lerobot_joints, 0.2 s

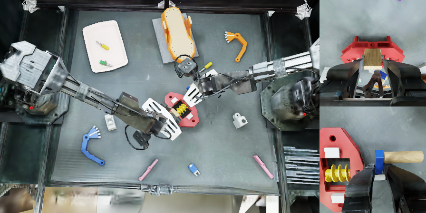R joints 2 3 33 -20 42 61, 30 -104 49, 22 22 -95, 71 -70 0, 11. L joints -18 21 3 32 54 101, -63 -29 79, 33 -34 -88, 73 69 0, 34. Camera -284 22 937, 28 0 -96, 2 -100 1
{"right_j1.pos": 1.7, "right_j2.pos": 3.4, "right_j3.pos": 32.5, "right_j4.pos": -20.1, "right_j5.pos": 41.9, "right_j6.pos": 61.1, "right_grip.pos": 16, "left_j1.pos": -18.3, "left_j2.pos": 21.4, "left_j3.pos": 3.0, "left_j4.pos": 31.5, "left_j5.pos": 54.2, "left_j6.pos": 101.2, "left_grip.pos": 49}

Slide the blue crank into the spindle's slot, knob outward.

{"right_j1.pos": -3.1, "right_j2.pos": 7.3, "right_j3.pos": 26.1, "right_j4.pos": -6.8, "right_j5.pos": 49.1, "right_j6.pos": 47.7, "right_grip.pos": 0, "left_j1.pos": -18.2, "left_j2.pos": 21.4, "left_j3.pos": 3.1, "left_j4.pos": 31.3, "left_j5.pos": 54.7, "left_j6.pos": 101.0, "left_grip.pos": 0}
